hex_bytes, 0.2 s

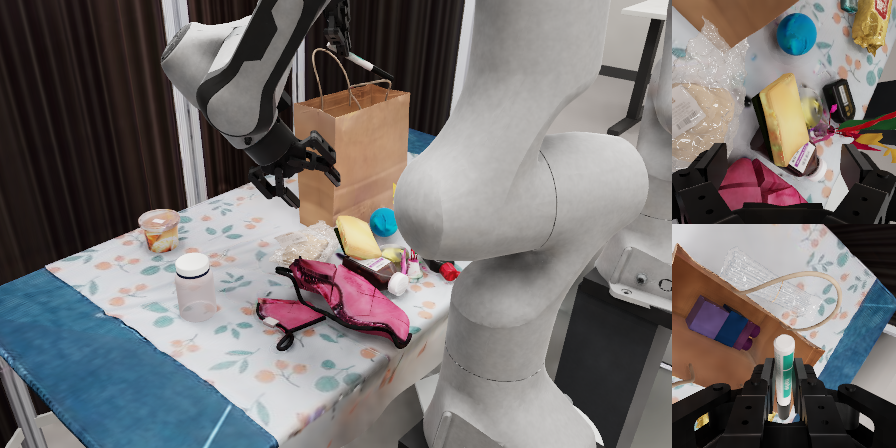R 15 256 1124, 17 90 41, 15 -43 89, 12. L -31 450 908, 57 79 21, 82 -56 -12, 76. Camera 616, 0 49 87, 100 -1 0

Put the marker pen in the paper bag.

800800800800800800FFF76F7A890479E8106761BB
